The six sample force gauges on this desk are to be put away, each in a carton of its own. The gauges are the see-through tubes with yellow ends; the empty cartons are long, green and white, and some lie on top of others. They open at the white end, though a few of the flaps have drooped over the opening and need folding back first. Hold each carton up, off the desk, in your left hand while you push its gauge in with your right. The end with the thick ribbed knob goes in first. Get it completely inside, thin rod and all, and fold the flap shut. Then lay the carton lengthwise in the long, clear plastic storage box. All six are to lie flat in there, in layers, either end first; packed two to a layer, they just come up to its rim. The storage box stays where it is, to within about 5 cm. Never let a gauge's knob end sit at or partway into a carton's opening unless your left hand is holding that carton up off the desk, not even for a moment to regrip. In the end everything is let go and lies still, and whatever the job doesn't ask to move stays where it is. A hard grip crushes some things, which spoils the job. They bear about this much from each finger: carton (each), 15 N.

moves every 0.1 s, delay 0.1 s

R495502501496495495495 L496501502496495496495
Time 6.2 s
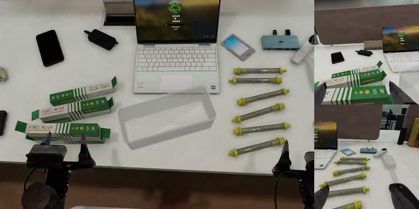C563 R577675305508509599600496492088 L423670315504502600600504496088

R491505501492490490495 L492502504491489491495
R487504501490486487491 L488500504489485488491
R485502502490485486491 L486499504490483487491
R485502502489485485491 L487501504490484487491
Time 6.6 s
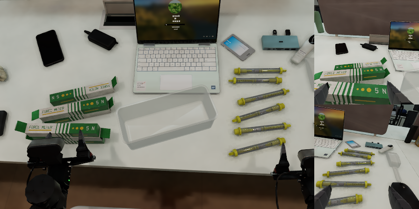C563 R575678306499520598599485505079 L421672317493514599600495508079

R486502501490485485491 L487501504489484487491
R486503501490486486491 L487500504489484487491
R486504501490486486491 L487501503489484487491
R487504501490485486491 L488502503489484487491
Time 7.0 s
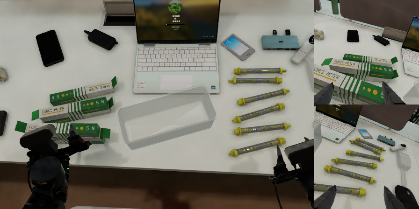C563 R569680307486538592591469527064 L416672319476533591593483531065

R487504501489485486491 L489503502489484488491
R486504501489485486491 L489502502489484488494
R486504500490485486491 L488502502489484488500
R488504500490486486491 L488502502489484487500
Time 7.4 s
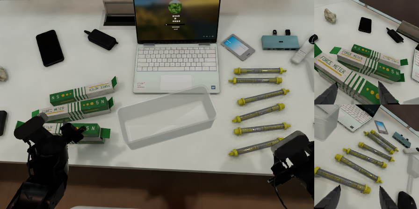C563 R565682307477554581578461548051 L412673320466551579583476551056

R489504500489486486491 L488503501489484487500
R489505501489486485491 L490503501489484487500
R489505500489487485493 L491504501488484488500
R489505500489487486500 L491504500488485488500
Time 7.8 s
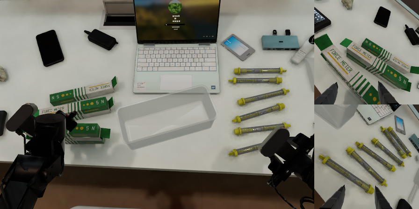C563 R561684308474568569563457565040 L409674322461565565569474568056

R490505500489487486500 L490503500488485487500
R490505500489486486500 L490503500488485487500
R490505499489486486500 L491503500488485487500
R490505499489486486500 L492503499488485488500
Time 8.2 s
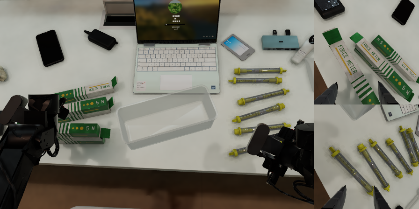C563 R556686309477583551540460582038 L405676324462582544548477584056

R490505499489487486500 L492503499488485488500
R491505499489487486500 L492503498487485488500
R491505499489487486500 L492503498487485487500
R491505498488486486500 L493502498487485487500
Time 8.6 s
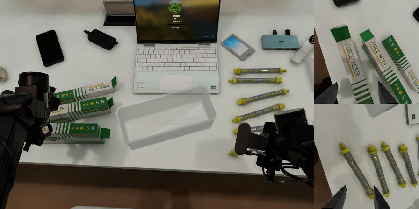C563 R552688309484591538521466592038 L402676325467591526531484594056

R491505498488486486500 L493502497487485487500
R491505498488487486500 L493502497487485488500
R492505497488487486500 L493501497487485488500
R496503497492492491500 L497500495491490492500
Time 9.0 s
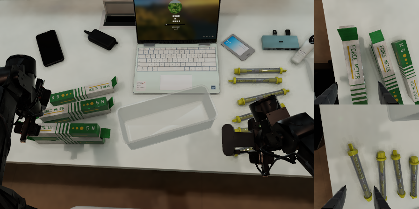C563 R548690310495598522500478598038 L399677327479597507511495599056

R497502497493492492500 L501500493495495496500
R496501498492492492500 L502499494497498499500
R495502498492491491500 L501499496
R496502496492492491500 L501499496
